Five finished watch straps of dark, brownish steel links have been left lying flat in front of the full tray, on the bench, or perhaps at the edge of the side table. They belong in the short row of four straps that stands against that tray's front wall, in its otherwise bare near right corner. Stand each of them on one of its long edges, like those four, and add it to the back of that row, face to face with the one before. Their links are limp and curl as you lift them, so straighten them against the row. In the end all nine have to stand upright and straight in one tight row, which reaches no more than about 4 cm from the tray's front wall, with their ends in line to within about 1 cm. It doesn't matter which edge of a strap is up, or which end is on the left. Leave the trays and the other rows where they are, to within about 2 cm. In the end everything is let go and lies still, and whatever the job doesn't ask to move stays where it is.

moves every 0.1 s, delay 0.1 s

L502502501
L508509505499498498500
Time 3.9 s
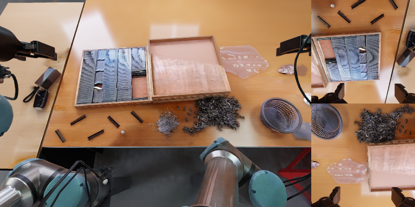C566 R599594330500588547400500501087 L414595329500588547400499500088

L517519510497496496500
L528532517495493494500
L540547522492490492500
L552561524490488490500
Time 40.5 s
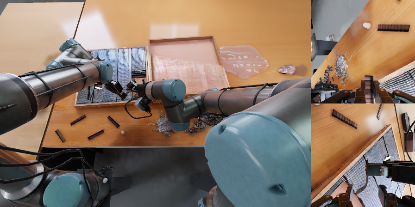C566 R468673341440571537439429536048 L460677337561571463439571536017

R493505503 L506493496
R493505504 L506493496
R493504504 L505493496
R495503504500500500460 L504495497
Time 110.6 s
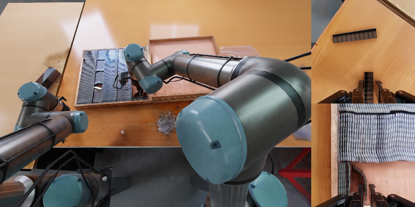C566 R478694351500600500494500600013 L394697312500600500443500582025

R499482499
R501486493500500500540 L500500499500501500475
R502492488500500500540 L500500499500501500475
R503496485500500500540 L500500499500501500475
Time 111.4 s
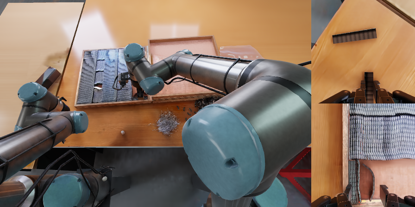C566 R479691347500600500494500600052 L394697312500600500444500583017

R503508492500500500518
R502512496500500500505 L500494500
R501516498 L500488500
R500518498 L500485500
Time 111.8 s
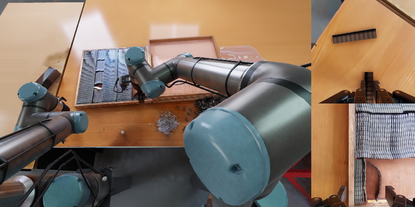C566 R480692344500600500493500600070 L394697311500600500444500583017

R500514498 L500481501
R500510498 L500479501
R500506497 L500477501
R500504497 L500476501
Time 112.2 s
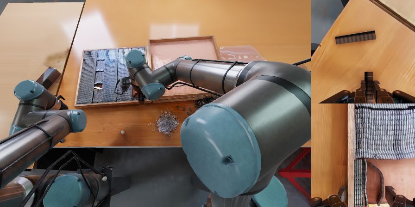C566 R480696344500600500493500600070 L394693311500600500444500583017

R500503496 L500475501
R500503496 L500475500
R500502496 L500474500
R500502496 L500479500
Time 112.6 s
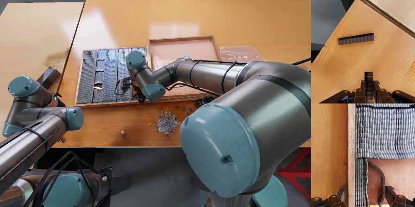C566 R480696344500600500494500600070 L394687311500600500444500583017

R500501493 L503484501495496495490
R501501490 L507488503491493491490
R501500487 L511491503487490486490
R501499485 L513492504484488483490
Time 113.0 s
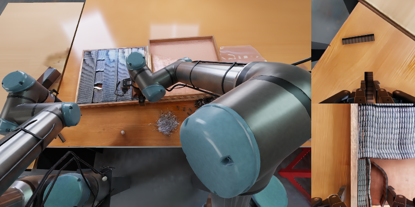C566 R481697342500600500494500600070 L395683312503600497442504582017

R502499483 L515493504483487482490
R502499482 L515493505482486481490
R501499485 L515493505482486481490
R501499488 L515492505481486480490
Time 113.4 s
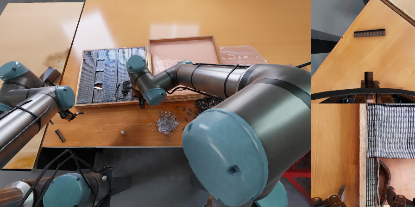C566 R481697339500600500494500600070 L398681312518597484436524573017

R497499494 L515492505481485480490
R493499499 L516492505481485480490
R488499502 L516492505481485480490
R483499505 L516492505481486481490
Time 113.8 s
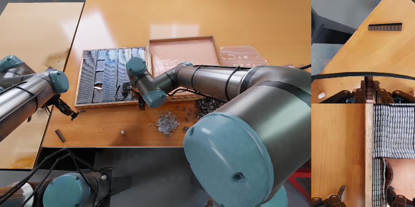C566 R481697337500600500494500600070 L402680313536589473434545560017

R479500503 L515493505482486481490
R477500502 L514493505483487482490
R479500500 L511494505486489485490
R481500498 L508496504490492489490
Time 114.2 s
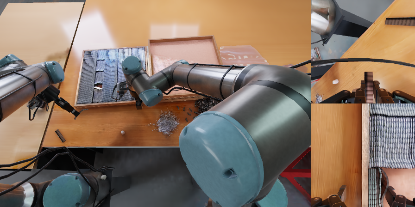C566 R477697338500600500494500600070 L406678314553577466437563545017

R484500496 L505497503494495493490
R489500494 L502499502496497497490
R493500492
R496500492
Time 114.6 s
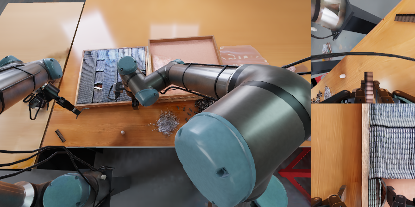C566 R473697338500600500494500600070 L407677315560571464439570537017

R498500493
R499500494
R499499495
R499498498
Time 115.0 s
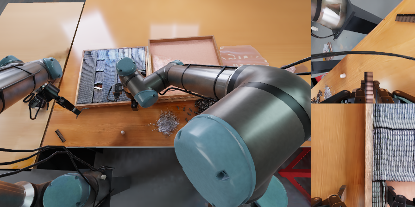C566 R472697336500600500494500600070 L407677315560571463439571536017

R499497501
R499491502
R499485502
R499480502
R500477502
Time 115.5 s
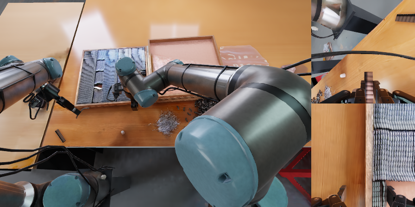C566 R472696336500600500494500600070 L407677315560571463439571536017

R499478503505494503500
R498479503509488505500
R498480504513483508500
R498481503516479510500
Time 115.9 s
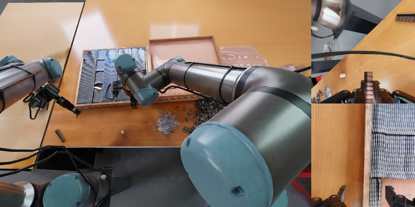C566 R472691337498600503490497599070 L407677315560571463439571536017

R497481503518477510500
R497481503518477511500
R497481503519476511500
R497481503519476511500
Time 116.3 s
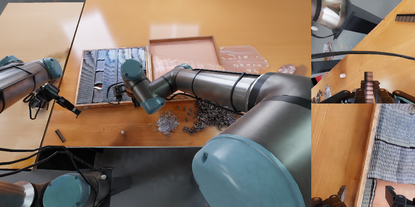C566 R471686338488598515473482595070 L407677315560571463439571536017

R497481503519476511478
R497482503518477511478
R498486502514482508478
R498486502514483508490
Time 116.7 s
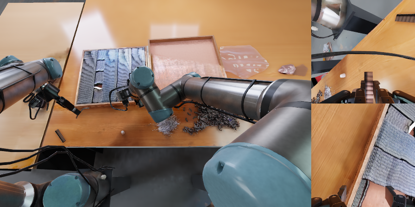C566 R470682339475593526458465584063 L407677315560571463439571536017

R499487502513484507492
R499488502512485507500
R499488502512485507500
R498489501511486507500
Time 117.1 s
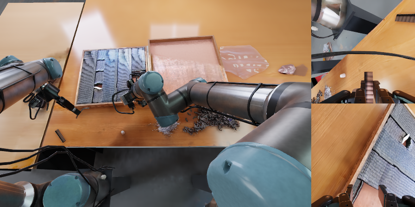C566 R470680340465588532449454573048 L407677315560571463439571536017

R498489501510486506500
R498490501509488506500
R499490501509489505500
R499491501508490505500
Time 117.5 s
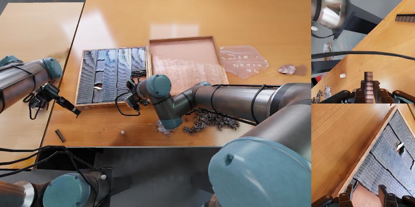C566 R469677340457583534444445563048 L407677315560571463439571536017

R499492500508491504500
R499493500507491504500
R499494500506492504500
R499495500506493503500
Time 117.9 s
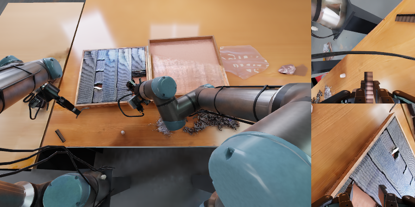C566 R469675340451579536442439554048 L407677315560571463439571536017

R500496500504494503500
R500496500504494502500
R500496500504494502500
R500496500504494502500
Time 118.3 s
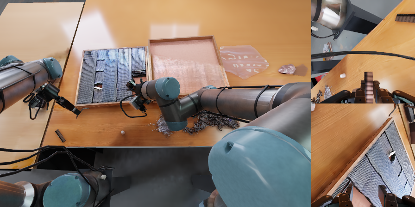C566 R469674340447577537441436549048 L407677315560571463439571536017

R500496500505494503500
R499496500505494503500
R499496500505494503500
R499496500504494503500
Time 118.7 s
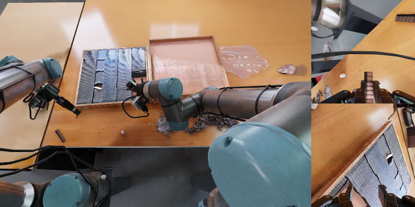C566 R468673341444574537440433543048 L407677315560571463439571536017

R500496500504494503500
R500497500503496502500
R500498500502497501500
hold
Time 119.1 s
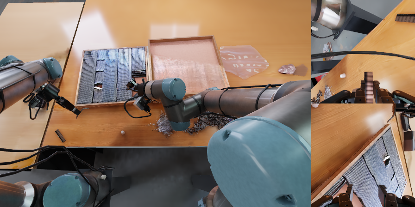C566 R468672341440571536440430538048 L407677315560571463439571536017

hold
hold
hold
L510501508
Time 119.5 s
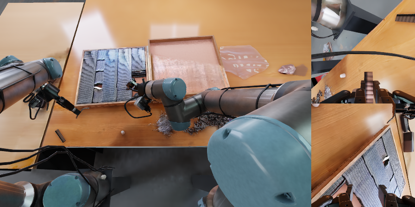C566 R468672341440571536439430537048 L407677315560571463439571536017

L536503528501500501490
L574506552
L616506568
L603505558
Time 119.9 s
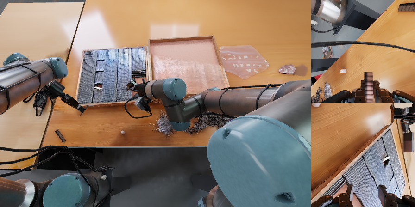C566 R468672341440571536439430537048 L414678321560571464438570536017

L624502554
L628499542500500499490
L602498529
L586497519499500498490
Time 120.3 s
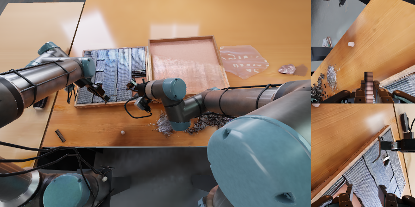C566 R468672341440571536439430537048 L442679335560572464438570537017

L556498509
L534499504
L519499502
L509500501
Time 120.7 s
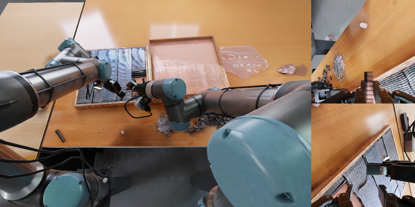C566 R468672341440571536439430537048 L458678339560571464439570536017

L505500500
hold
hold
hold
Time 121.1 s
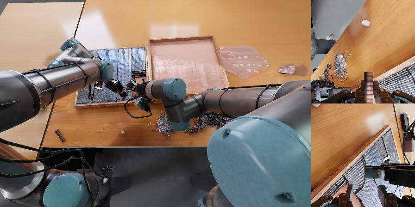C566 R468672341440571536439430537048 L460678339561571463439571536017

hold
L498500500
hold
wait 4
R498503501 L502497499
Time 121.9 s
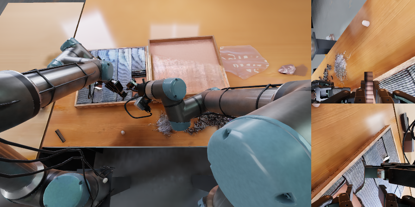C566 R468672341440571536439430537048 L460678339561570463439571536017

R496506503 L505494497
R494508504 L507492496
R493510505 L509490495
R494509505 L508492495
R494509504 L508492495
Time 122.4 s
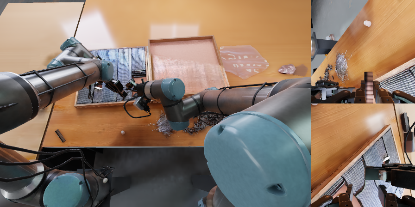C566 R467673342440571536439429537048 L461677338561571463439571536017

R494508504 L507493496
R496507503500500500460 L506494496
R497505502500500500460 L505496497
R499503501500500500460 L503497498
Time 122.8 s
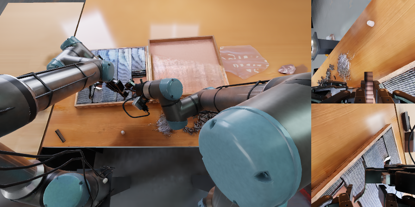C566 R466675342439571536439429537048 L462675337561571463439571536017

R500502501 L502498499
R500502500500500500466 L502499499
R500501500500500500481 L502499499
R500501500500500500492
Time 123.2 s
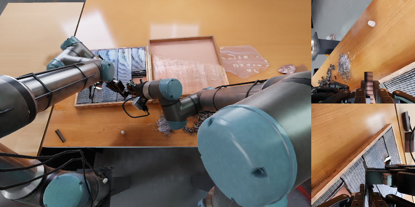C566 R465675343439571536439429537008 L463675337561571463439571536017

R500501500500500500492
hold
hold
hold
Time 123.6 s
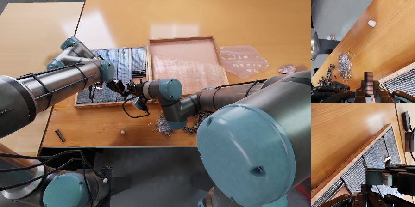C566 R465675343439571536439429536003 L463675337561571463439571536017

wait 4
L500499500500501500525
L500499500500501500525
L498497501500501500525
L497496501500500500525
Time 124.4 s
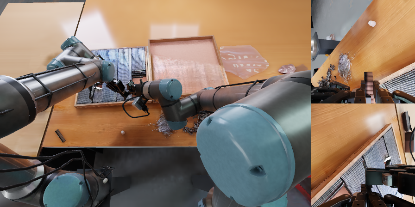C566 R465675343439571536439429536003 L463675337560571463439571536019

L496495502501500500522
L495495503501500500506
L494495503
L494496503
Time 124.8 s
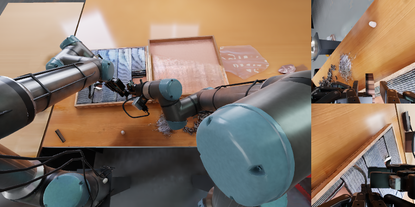C566 R465675343439571536439429536003 L463673337561571463439571536042

L494496502
L495497502
L495497502
L495497502
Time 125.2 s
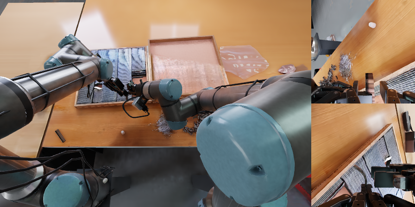C566 R465676343439571536439429537003 L462672337561571463439571536042

L496498502
L496498502
L496498502
L496497502
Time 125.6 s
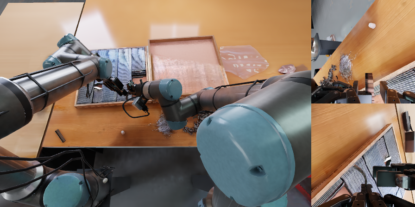C566 R465675343439571536439429537003 L461672337561571463440571536042

L496497502
L496497502
L496497502
L496497502
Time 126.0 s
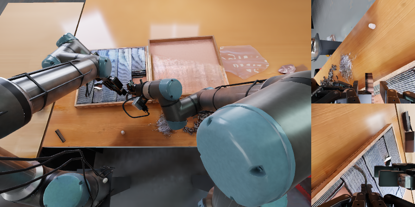C566 R465675343439571536439429536003 L460671337561571463440571536042

L496498502
L497499502
L497499502
L498500501
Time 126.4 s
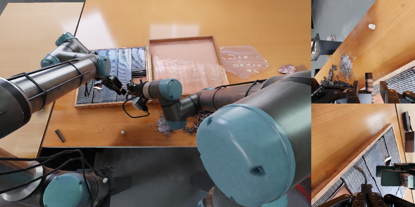C566 R465675343439571536439429537003 L460671338561571463440571536042

L498500501
L498500501
hold
hold
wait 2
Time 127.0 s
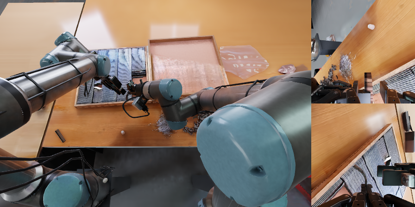C566 R465675343439571536439429536003 L459671338560571464439571537042

hold
L496502498499499501500
L483505494499495505500
L463510488498489511500
L439516479497481518500
L416522470497473525500
L397527460496465531500
